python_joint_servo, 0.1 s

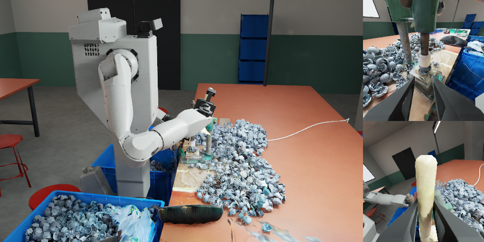R joints -26 -52 50 122 -70 -16 32, 397 39 371, -1 100 0, 93 1 -36, 30. L joints -45 25 2 -117 12 -12 40, 286 166 101, 61 -77 -19, -78 -62 0, 38. Camera 466 -1688 899, -10 93 -34, 99 11 0
right.servo_j([-0.452, -0.900, 0.870, 2.128, -1.213, -0.287, 0.563])
right.gripper.move(0.030)
left.servo_j([-0.794, 0.428, 0.038, -2.042, 0.210, -0.201, 0.699])
left.gripper.move(0.038)

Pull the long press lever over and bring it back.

right.servo_j([-0.468, -0.862, 0.870, 2.054, -1.339, -0.382, 0.560])
right.gripper.move(0.026)
left.gripper.move(0.040)
